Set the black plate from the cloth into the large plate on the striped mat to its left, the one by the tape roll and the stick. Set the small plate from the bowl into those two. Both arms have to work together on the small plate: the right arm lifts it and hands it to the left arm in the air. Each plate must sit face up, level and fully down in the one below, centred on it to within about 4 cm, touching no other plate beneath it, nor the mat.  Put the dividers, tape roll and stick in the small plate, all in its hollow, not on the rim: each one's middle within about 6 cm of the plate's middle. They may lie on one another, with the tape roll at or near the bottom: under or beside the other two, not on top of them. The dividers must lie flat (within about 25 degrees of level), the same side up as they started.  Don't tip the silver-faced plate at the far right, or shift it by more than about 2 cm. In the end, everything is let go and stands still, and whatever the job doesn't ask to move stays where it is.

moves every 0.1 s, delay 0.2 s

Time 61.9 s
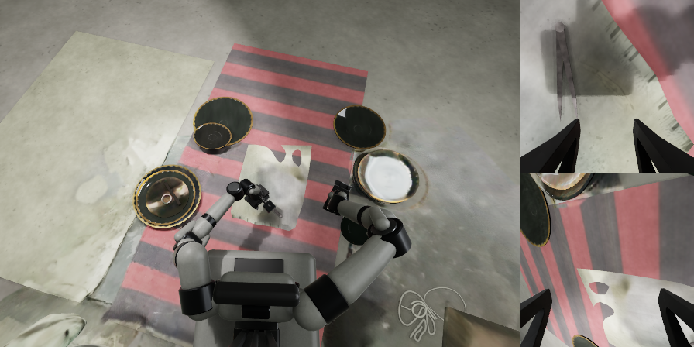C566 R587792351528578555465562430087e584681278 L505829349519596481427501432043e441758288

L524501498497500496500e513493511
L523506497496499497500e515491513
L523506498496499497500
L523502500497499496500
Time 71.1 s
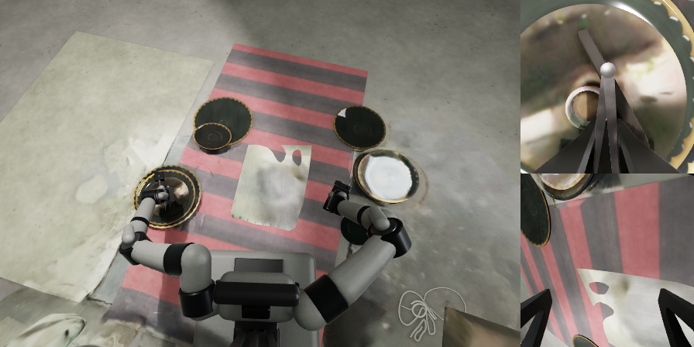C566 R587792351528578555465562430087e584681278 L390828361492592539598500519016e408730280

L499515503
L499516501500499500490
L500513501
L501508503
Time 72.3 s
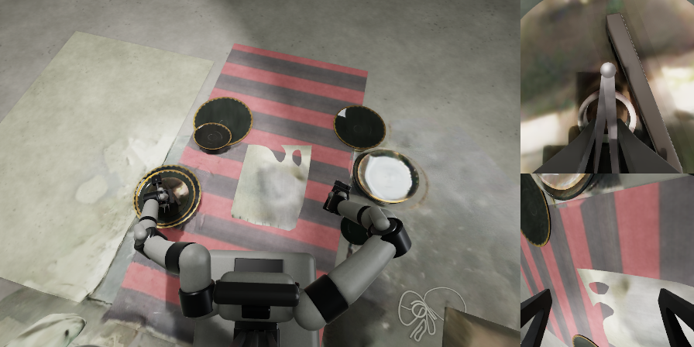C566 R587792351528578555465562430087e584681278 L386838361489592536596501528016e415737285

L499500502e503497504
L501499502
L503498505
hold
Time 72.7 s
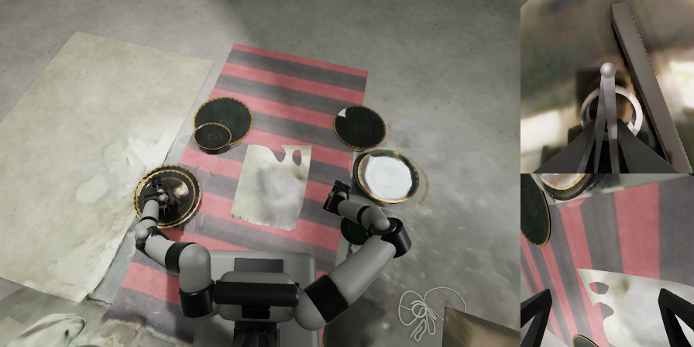C566 R587792351528578555465562430087e584681278 L385839360488593536596501528016e416737286

hold
hold
hold
hold
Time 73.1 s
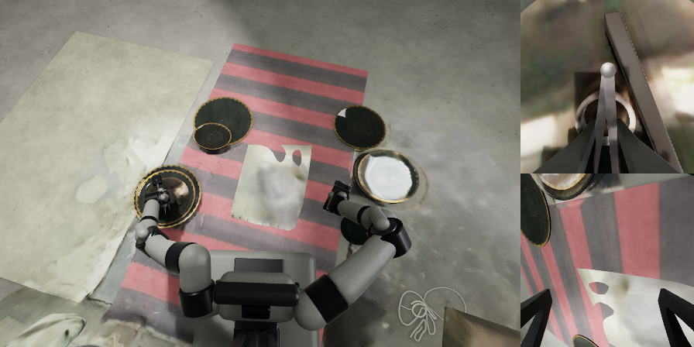C566 R587792351528578555465562430087e584681278 L386839361489592537596500528016e416737286

hold
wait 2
L500500500500499500514
L500500500500499500513
L499500500500500500511
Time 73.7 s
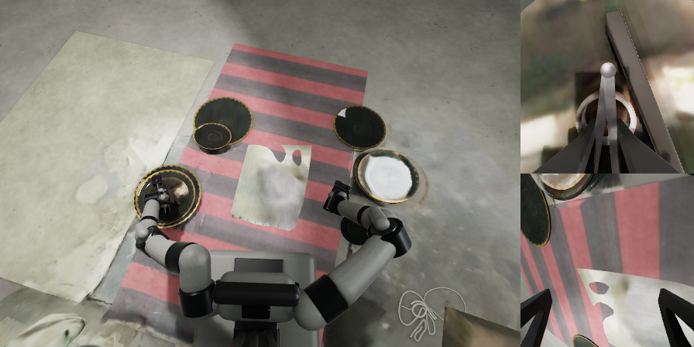C566 R587792351528578555465562430087e584681278 L386839361489592537596500528016e416737286

hold
hold
hold
L500494500
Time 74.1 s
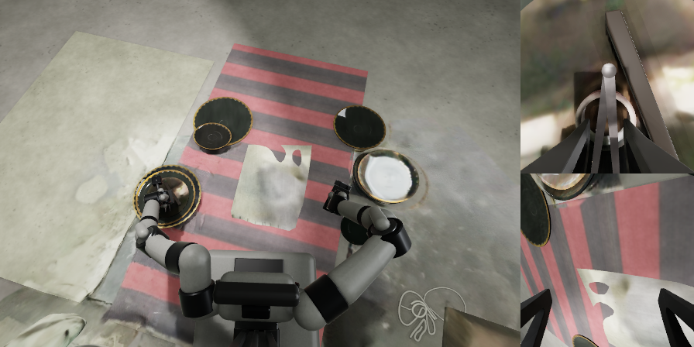C566 R587792351528578555465562430087e584681278 L386839361489592537596500528027e416737286

L500488500
L498483500
L494481500
L496475496
L498470494
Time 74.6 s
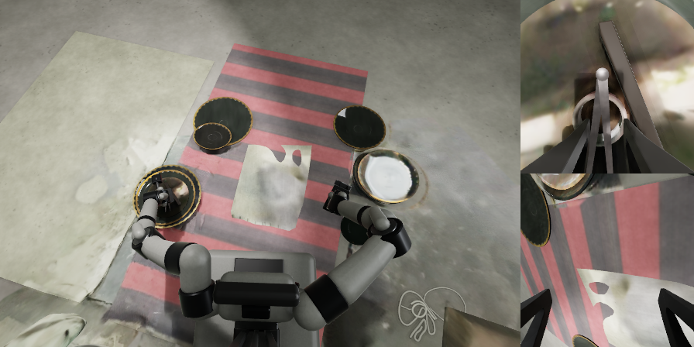C566 R587792351528578555465562430087e584681278 L387835362490592538596499528027e413734284

L502462486
L506459477
L509462471499499502540
L508463470500499502540e486454477
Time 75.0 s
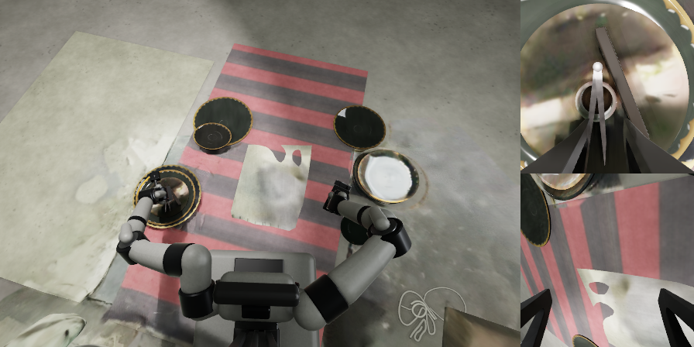C566 R587792351528578555465562430087e584681278 L390823359491592538596498527027e406725278

L507469475500499501540e493458484
L504472483500499502527
L500480496502499502516
L500489502502500501505
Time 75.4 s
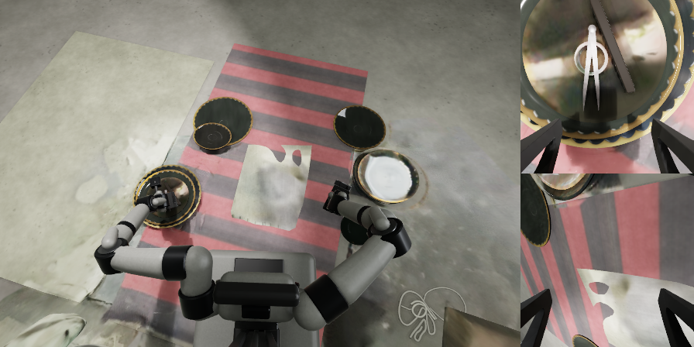C566 R587792351528578555465562430087e584681278 L395812347490593536596499527077e401710270

L499496502
hold
hold
hold
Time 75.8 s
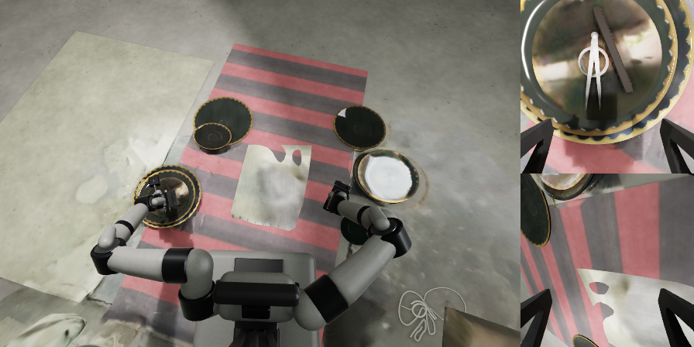C566 R587792351528578555465562430087e584681278 L395808347489592538596500527087e401705269

hold
hold
hold
hold
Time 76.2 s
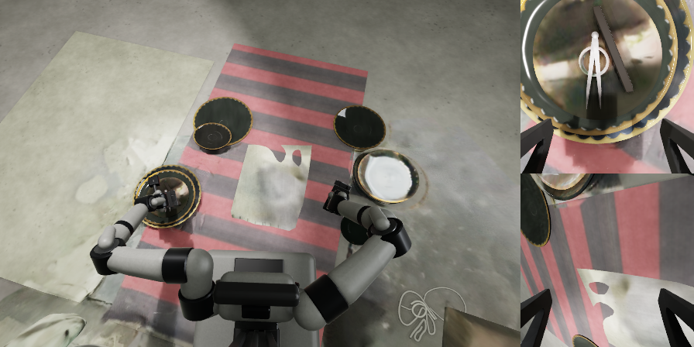C566 R587792351528578555465562430087e584681278 L395808347489592538596500527087e401705269

hold
hold
hold
hold
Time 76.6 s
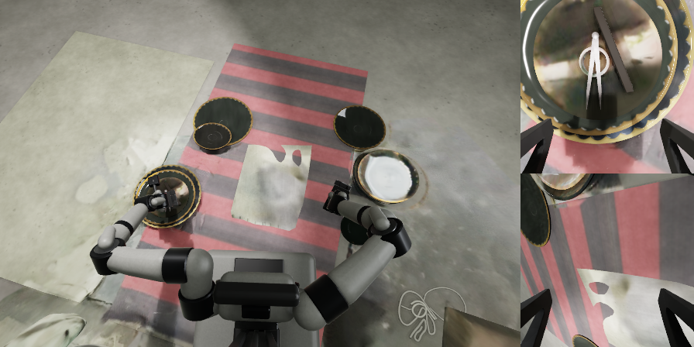C566 R587792351528578555465562430087e584681278 L395808347489592538596500528087e401705269

hold
hold
hold
hold
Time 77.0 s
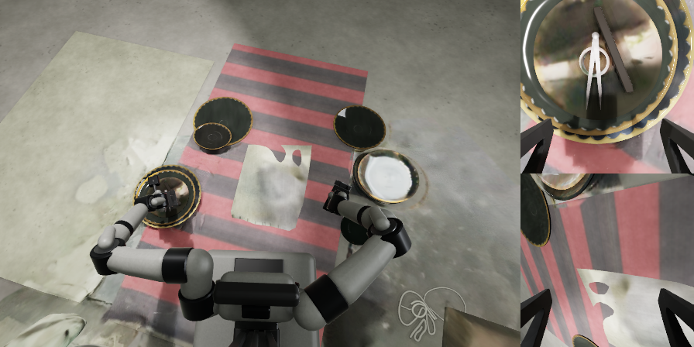C566 R587792351528578555465562430087e584681278 L395808347489592538596500528087e401705269

hold
hold
hold
hold
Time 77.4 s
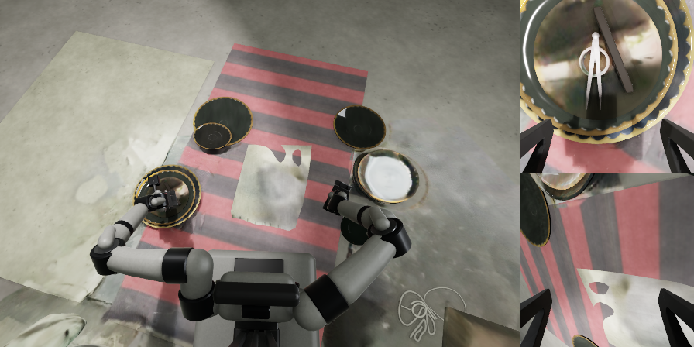C566 R587792351528578555465562430087e584681278 L395808347489592538596500528087e401705269

done
